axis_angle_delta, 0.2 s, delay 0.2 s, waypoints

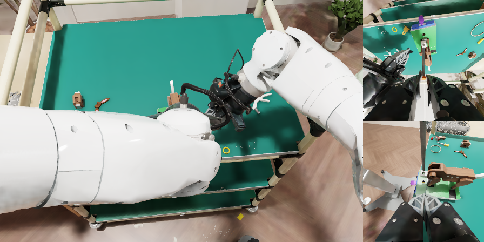R 535 -86 113, -13 56 -82, 97 22 0, 0. L 517 -30 218, 71 -6 -70, 9 100 1, 12. Camera 179 6 746, 51 -5 -86, -9 -100 1

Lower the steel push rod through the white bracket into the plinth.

right position: 0.0 0.0 0.0; rotation: 0.63 -0.09 -0.77 0.6
left position: 0.2 0.0 -0.7; rotation: 0.69 0.54 -0.49 0.1; gripper: 0.0
